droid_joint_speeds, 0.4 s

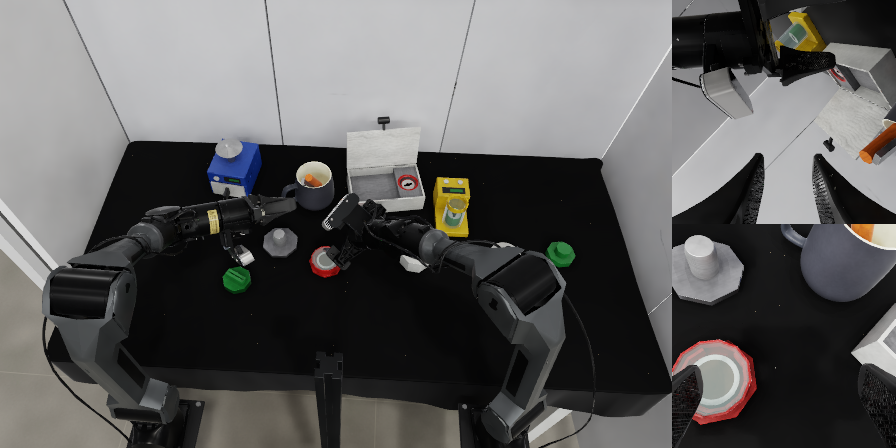R joints 36 102 -61 8 10 -29, 365 -20 77, 52 46 -72, 79 -58 20, 98. L joints -4 91 -49 81 -62 84, 346 92 189, 38 -90 -20, 59 41 -70, 30. Camera -243 -19 961, 58 1 -81, 2 -100 0

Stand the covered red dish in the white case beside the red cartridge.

[-0.03, 0.01, -0.05, 0.51, 0.34, -0.53, 0.01, 0.00, 0.00, 0.00, 0.00, 0.00, 0.00, 0.70]
